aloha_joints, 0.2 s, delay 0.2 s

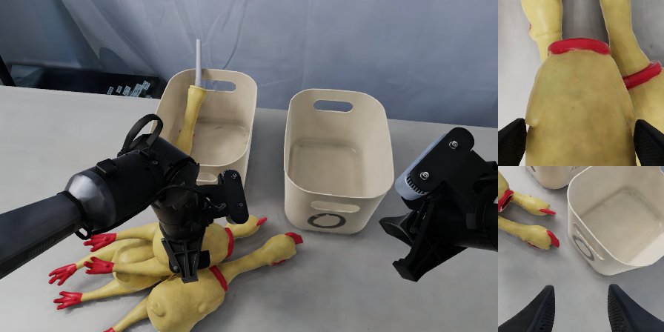R joints 7 79 -64 29 51 -58, 336 -172 244, 47 41 -78, 77 -63 13, 42. L joints -31 110 -80 2 60 42, 340 108 99, 12 0 -99, -95 -30 -11, 78. Camera 71 -16 651, 61 8 -79, 12 -99 0
[-0.545, 1.914, -1.389, 0.028, 1.039, 0.726, 0.78, 0.124, 1.385, -1.125, 0.509, 0.884, -1.019, 0.42]

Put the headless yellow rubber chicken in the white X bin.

[-0.542, 1.920, -1.376, 0.028, 1.019, 0.729, 0.30, 0.124, 1.385, -1.125, 0.509, 0.884, -1.019, 0.42]
